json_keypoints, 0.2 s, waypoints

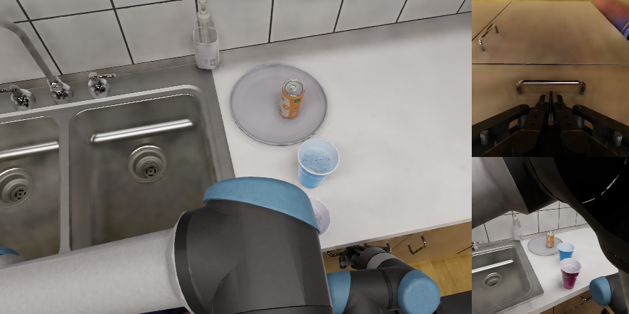R 692 186 -81, 0 52 -86, -100 0 0, 1. Camera 357 -4 890, 9 46 -88, 98 -20 0
{"arm": {"points": [692.2, 124.5, 21.6, 702.3, 186.4, -81.3, 681.0, 186.4, -81.2]}}

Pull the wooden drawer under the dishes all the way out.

{"arm": {"points": [692.7, 131.1, 10.7, 702.6, 193.0, -92.2, 682.1, 193.0, -92.1]}}
